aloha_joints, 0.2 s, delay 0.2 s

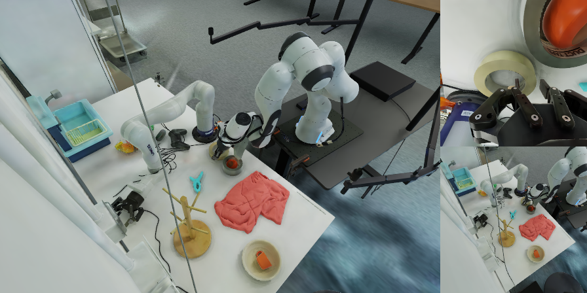R joints 17 38 -31 -141 -9 191 57, 498 -181 28, 23 -32 -92, 81 59 0, 45. Camera 912 525 1049, -35 -55 -76, -85 53 0
[0.303, 0.656, -0.548, -2.460, -0.150, 3.336, 0.987, 0.51]

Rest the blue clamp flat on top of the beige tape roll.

[0.420, 0.416, -0.617, -2.483, -0.038, 3.016, 1.104, 0.50]
